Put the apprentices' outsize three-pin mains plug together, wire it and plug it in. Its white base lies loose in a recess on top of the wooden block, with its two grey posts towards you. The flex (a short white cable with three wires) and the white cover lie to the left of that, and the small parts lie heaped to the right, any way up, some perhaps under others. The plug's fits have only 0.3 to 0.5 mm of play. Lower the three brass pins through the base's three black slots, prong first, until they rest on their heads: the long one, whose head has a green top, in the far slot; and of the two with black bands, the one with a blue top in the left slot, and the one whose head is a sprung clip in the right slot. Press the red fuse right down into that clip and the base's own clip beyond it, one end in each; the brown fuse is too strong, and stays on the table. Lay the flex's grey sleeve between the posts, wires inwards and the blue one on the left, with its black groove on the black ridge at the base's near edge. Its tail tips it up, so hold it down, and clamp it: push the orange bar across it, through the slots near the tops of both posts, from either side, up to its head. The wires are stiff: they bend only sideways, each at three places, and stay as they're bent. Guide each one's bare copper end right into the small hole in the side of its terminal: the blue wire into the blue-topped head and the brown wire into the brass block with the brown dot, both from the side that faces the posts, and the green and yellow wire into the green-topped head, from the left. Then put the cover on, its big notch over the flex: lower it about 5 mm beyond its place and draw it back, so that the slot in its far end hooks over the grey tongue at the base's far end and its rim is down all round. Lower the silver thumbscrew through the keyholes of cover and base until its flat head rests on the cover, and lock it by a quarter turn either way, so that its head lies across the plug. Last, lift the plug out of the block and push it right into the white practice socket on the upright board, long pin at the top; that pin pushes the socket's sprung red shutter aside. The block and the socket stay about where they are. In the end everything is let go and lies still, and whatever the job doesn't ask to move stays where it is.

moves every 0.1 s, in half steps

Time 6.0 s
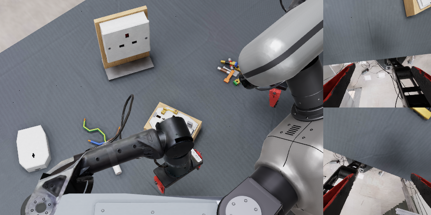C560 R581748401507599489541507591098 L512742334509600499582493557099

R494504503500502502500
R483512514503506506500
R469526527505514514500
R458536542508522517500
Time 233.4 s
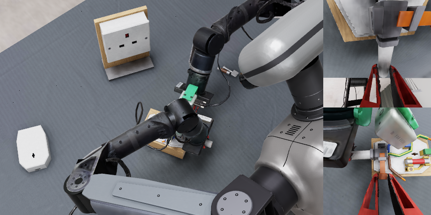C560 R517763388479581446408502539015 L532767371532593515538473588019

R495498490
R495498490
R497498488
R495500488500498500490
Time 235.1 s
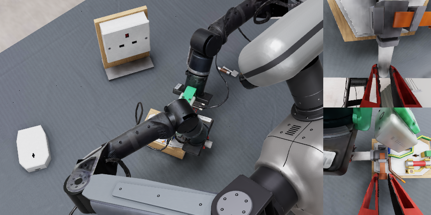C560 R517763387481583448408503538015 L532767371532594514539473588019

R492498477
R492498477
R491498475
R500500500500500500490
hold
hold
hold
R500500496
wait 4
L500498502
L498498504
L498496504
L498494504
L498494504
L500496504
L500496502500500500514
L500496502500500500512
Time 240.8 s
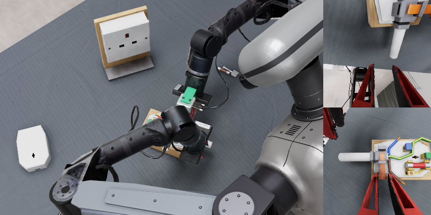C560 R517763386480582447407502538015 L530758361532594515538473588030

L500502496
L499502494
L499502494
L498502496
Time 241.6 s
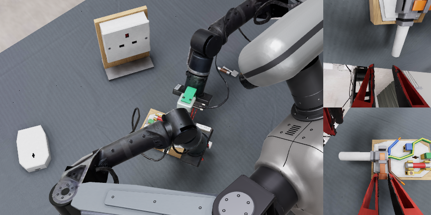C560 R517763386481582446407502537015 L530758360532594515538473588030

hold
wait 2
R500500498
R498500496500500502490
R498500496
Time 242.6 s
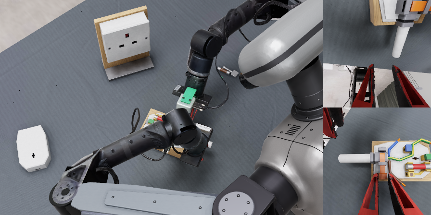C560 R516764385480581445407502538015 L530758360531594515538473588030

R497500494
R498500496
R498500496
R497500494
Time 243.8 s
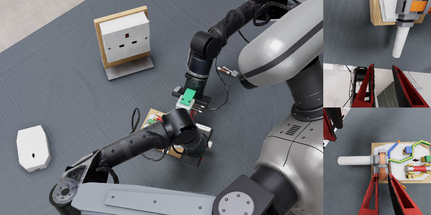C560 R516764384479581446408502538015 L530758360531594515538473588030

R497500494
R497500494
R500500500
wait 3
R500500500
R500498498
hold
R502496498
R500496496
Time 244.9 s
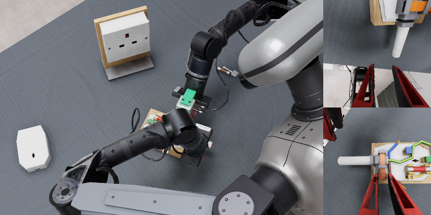C560 R516763384479581446407501538015 L530758360531594515538473588030

R500498496
R499498494
R499496492
R499496494
R500496496
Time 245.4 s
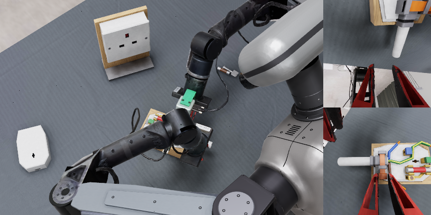C560 R516763384479581446408501538015 L530758360531594515538473588030

R500496496
R500498496
R500496496
R500498496
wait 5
R500498496
R499500494
R497500494
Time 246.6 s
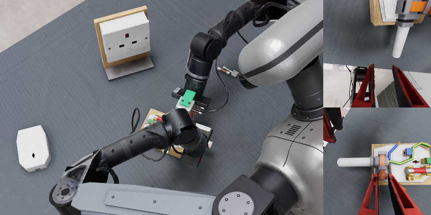C560 R516763383479582446408501538015 L530758360531594515538473588030

R497500492
R497498492
R497498492
R497498492
R495498490
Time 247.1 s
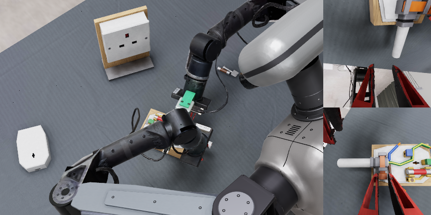C560 R515763383479582446408502538015 L530758360531594515538473588030

R495498490
R497498492
R497498492
R497498494
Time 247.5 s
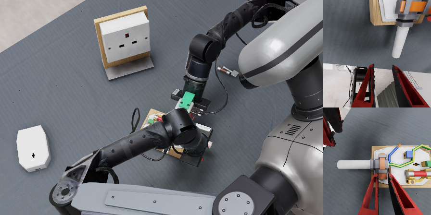C560 R515763382479582446408502538015 L530758360531594515538473588030

R497498494
R497498494
R497498494
R498500496
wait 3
R500500498500500498514 L488504501500500502469
R500500498500500498513 L476506502502498504469
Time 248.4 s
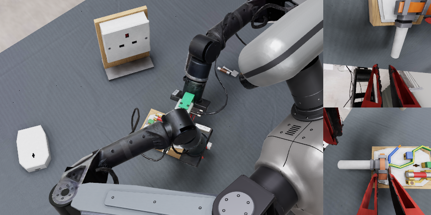C560 R515763380479581445407502538021 L529758360531594515539473588009

R500500500500500500510 L466508505504496504482
R504506516 L466510505504496504500
R504506518 L466510505502494504500
R503506514 L466510505502496504500
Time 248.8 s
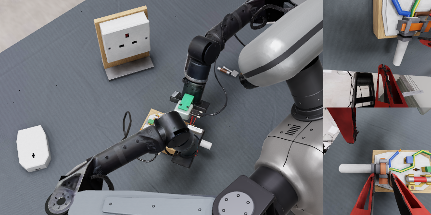C560 R514763380479581445407502537026 L523760360528594518539472588000

R501504510 L475506507
R503498508 L475508507502496504500
R503492508 L473508507505496506500
R503490508 L467508507505496506500
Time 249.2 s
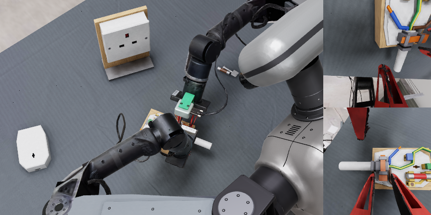C560 R515763381479581445408502538026 L519761361525595521539471588000

R503486508 L464508506503496506500
R503484506 L465510508505494506500
R503484506 L467508507504496504500
R501488506 L476508504
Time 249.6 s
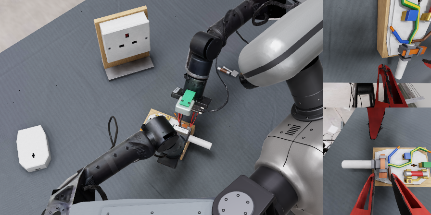C560 R515761382479581445407502538026 L513762362522595523538470587000

R500490504496500502500 L474508505502496504500
R500492504494502503500 L471508507505496506500
R502492504492502503500 L466508505505496506500
R502492502492502503500 L464508506502496504500
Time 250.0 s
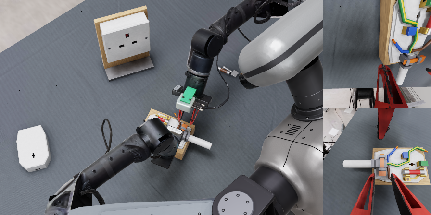C560 R515759383478579443408502539026 L508763363519595526538469587000

R502492502492502505500 L466508505502496504500
R502492502492502505500 L465510508505496506500
R504496500 L474506505502496504500
R504498500492502503500 L476510504502496502500
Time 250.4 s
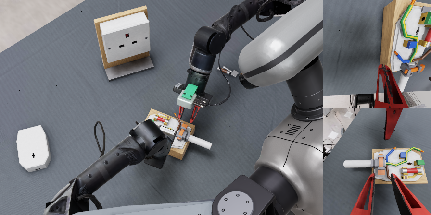C560 R515758383475576440408501540026 L503765363516595528537468587000

R502496500486502505500 L473510509502498504500
R502496504484504506500 L467514507502496504500
R503498508484506506500 L469512509502496504500
R501500508486506505500 L471512507502496504500
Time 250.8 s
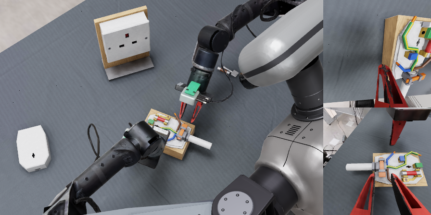C560 R516757383470569433409500541026 L498767365513594530537467587000

R501500508484506506500 L475516511
R501496508481506508500 L479520514
R501496510479508508500 L479522516
R503502510486508503500 L487514513
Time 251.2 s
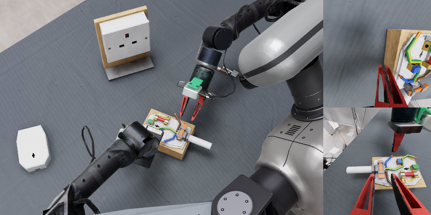C560 R516755384465558427410500544026 L494770367512595531536467587000

R501506514486506503500 L493516513
R496502517483504508500 L493522513
R496504517486506503500 L493520511
R494510519494506499540 L497516506
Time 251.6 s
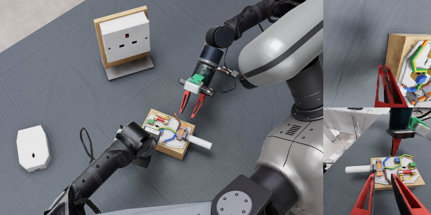C560 R516756386461551423411501545033 L492773368512595531536467587000

R492510519498502500540 L501514506
R488512519498500500540 L501516506
R493508511498500498535 L501510506
R493508509500500498523 L501504506
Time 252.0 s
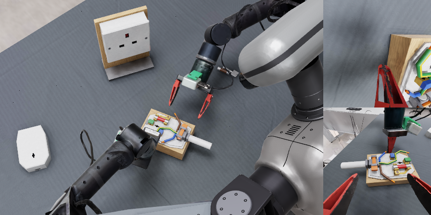C560 R514758390461550423411501546089 L492775368512595530536467587000

R493506507500500500509 L501502506
R491506511 L501502506
R493504509 L500502504
R495506509 L500502504
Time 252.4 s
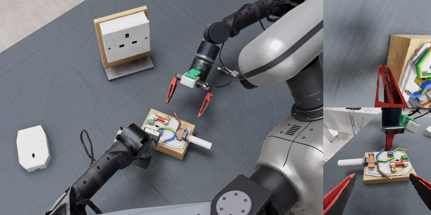C560 R513759392460550423411501546094 L492776368512594531536467587000

R495504507
R494504505
R494504503
R494504503
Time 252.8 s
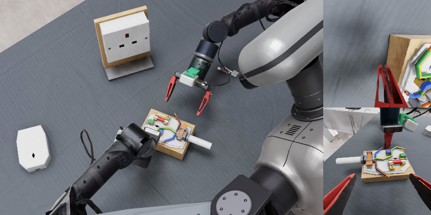C560 R513759394460550423411501546094 L492776368512594531536467587000

R494504503
R496502502
R496502502
R496502502
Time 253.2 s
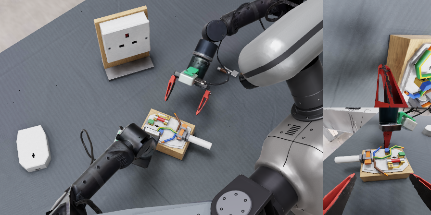C560 R512760395460550423411501546094 L492776368512594531536467587000

R496502502
R496502502
R496502502
R496502500
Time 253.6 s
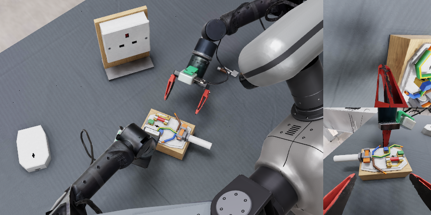C560 R512760396460550423411501547094 L492776368512594531536467587000

R496502500
R496502500
R496502500
R496502500
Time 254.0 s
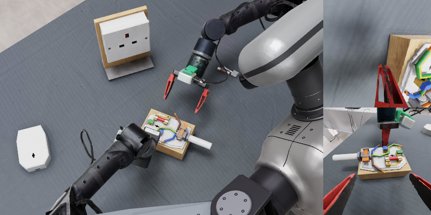C560 R512761397460550423411501546094 L492776368512594531536467587000

R496502502
R496502500
hold
R498500496
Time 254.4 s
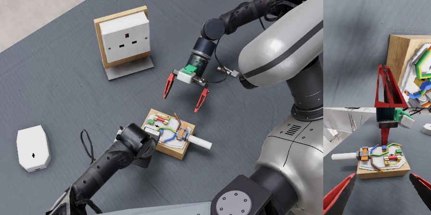C560 R511761397460550423411501546094 L492776368512594531536467587000

hold
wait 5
L501498506500504500500
L501498512
L506498516500504500500
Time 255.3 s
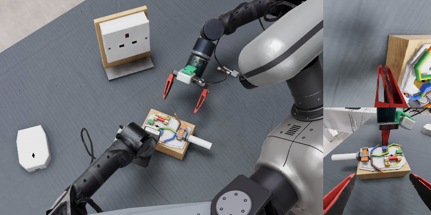C560 R511761397460550423411501546094 L492776369512594531538467586000

L508496517
L508496517500504500500
L510496519
L514494523504506500500
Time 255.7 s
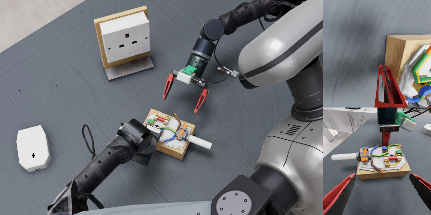C560 R511761397460550423411501546094 L493777370512595528540469587000

L517492528504506500500
L521492532506506497500
L523490534506508497500
L525490532506508497500
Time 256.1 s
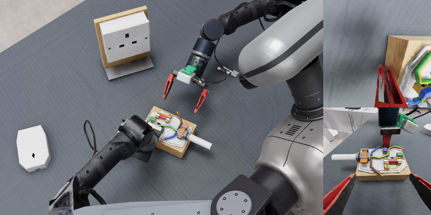C560 R511761397460550423411501546094 L493777373512595528541470586000

L527490531506508497500
L527490531506508497500
L527490531506508495500
L525490528506506495500
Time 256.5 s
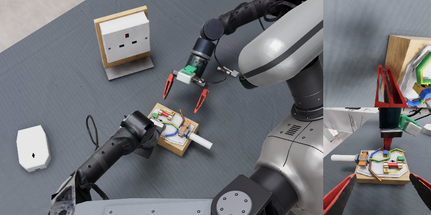C560 R511761397460550423411501546094 L494777376512595527543470585000

L522490522506504495500
L517484510506504495500
L512480501506504495500
L512468499502500496500
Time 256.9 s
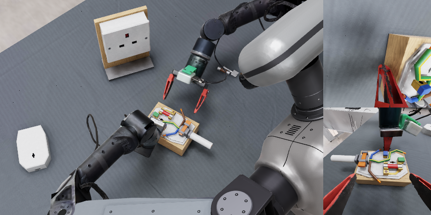C560 R511761397460550423411501546094 L495776376513595528543469585000

L510462497498494498500
L508452499492486501514
L514446501486482501514
L514440503486482501511
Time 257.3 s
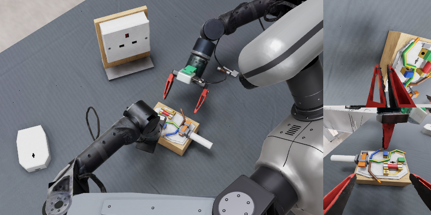C560 R511761397460550423411501546094 L496767375510597522532476591012

L517438506486482501500
L508464501490490503500
L506484503
L504498496
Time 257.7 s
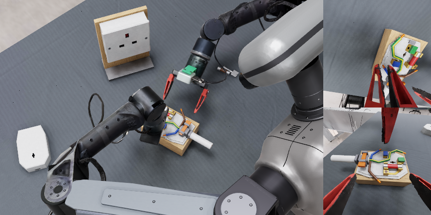C560 R511761397460550423411501546094 L497761376507598518527480594013

L502498496
L502498496
L502498496
hold
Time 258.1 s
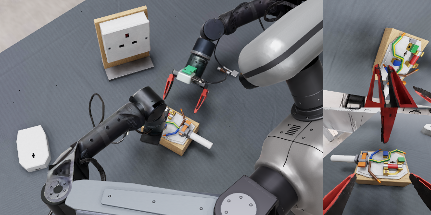C560 R511761397460550423411501546094 L498761376508598518527481594013

hold
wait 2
L502500500500496500500
L508500501496488498500
L515502507492480499500
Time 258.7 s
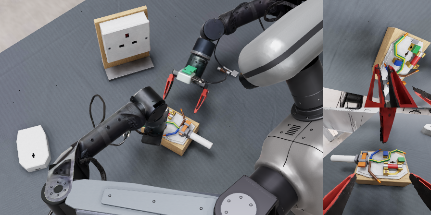C560 R511761397460550423411501546094 L499761375507598516521483596013

L523502510490472499500
L529500513488468499500
L529500513488466499500
L525498514490470501500
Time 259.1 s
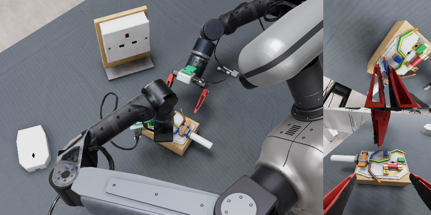C560 R511761397460550423411501546094 L504761376505599509497491600013

L521498512492476503500
L513498509494486503500
L507498507
L499498506
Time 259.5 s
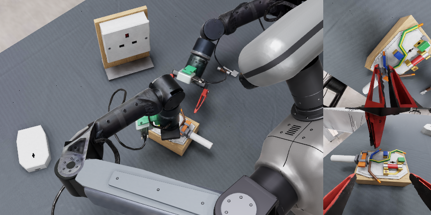C560 R511761397460550423411501546094 L506761377503600506489495599013

L497498506
L498500504
L498500504
hold
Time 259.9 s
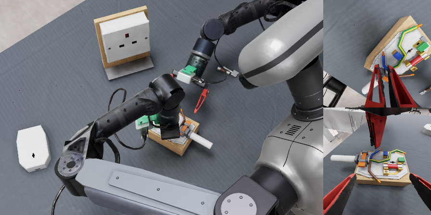C560 R511761397460550423411501546094 L506761377503600506489495599013

hold
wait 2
R496506496500508500500 L498510500
R491512493502516500500 L498518500500502498500
R499510490502510500500 L500516498
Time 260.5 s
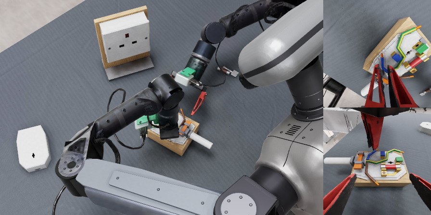C560 R509762396456551426414501551094 L506762378503600505489495599013

R506512495 L500514498
R502516500 L498514500
R500518500 L500516500
R498518500 L502514498
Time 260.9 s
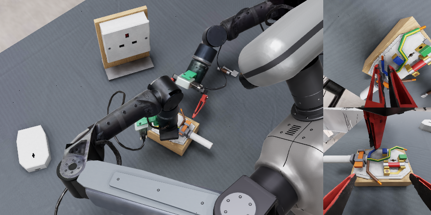C560 R510765395456551426414501552094 L505764378503600505489495599013

R498516500 L502510500
R498514498 L502508500
R500510498 L502508500
R500510498 L504510500
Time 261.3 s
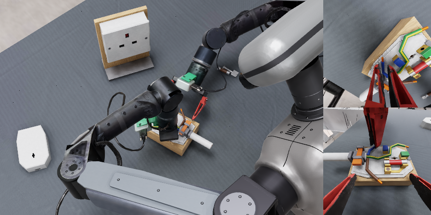C560 R510767395456551426414501552094 L505765378503600505489495599013

R498510500 L504510500
R498508500 L504510500
R498508500 L504506500
R498508500 L504504500
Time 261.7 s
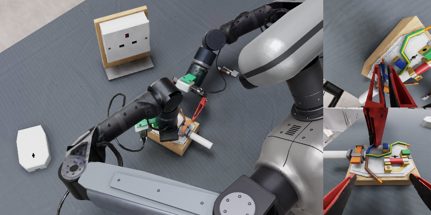C560 R510769395456551426414501552094 L505766378503600505489495599013

R498508500 L504504500
R500508500 L504504500
R500508500 L502502498
R500508500 L500500500502500498486
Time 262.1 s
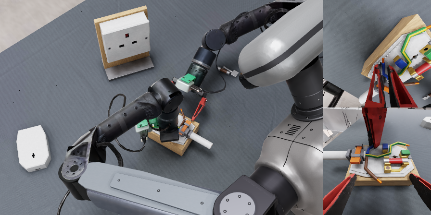C560 R510769395456551426414501552094 L506767378504600505489495599009

R500508500 L500500500502500498486
R500508500 L500500498500500500495
R500508500 L498500498500500500495
R500508500 L498500498500500500495
R502508500 L500500500500508500495
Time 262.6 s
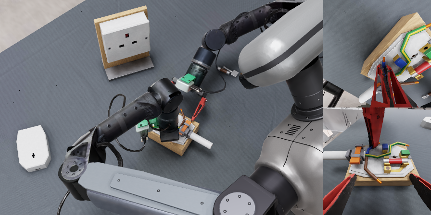C560 R510769395456551426414501552094 L506767378504600506491495599005

R502508500 L502498500500516500495
R502508500 L504498502500516500495
R502508500 L504498504498514500495
R502508502 L504498504498522500495
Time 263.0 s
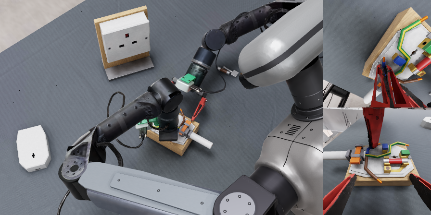C560 R510769395456551426414501552094 L506767378505600506503494600005

R502506500 L505498506498530500495
R502508500 L504498504500522500495
R502508500 L504498504500522500495
R502508502 L507498505498530498495
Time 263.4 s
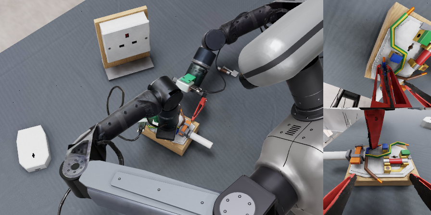C560 R510769395456551426414501552094 L507767379506600504522494597005

R502508502 L504498504498522498495
R502508500 L504498504498522500495
R502508500 L504498504498532500495
R502508500 L506498503498534500495
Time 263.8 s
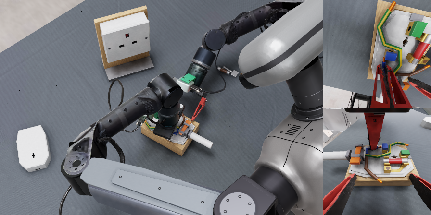C560 R510769395456551426414501552094 L507767379507600503541495591005

R502508500 L506498503498532500495
R502508500 L504500504498522500495
R502508500 L504498502498508500495
R502508500
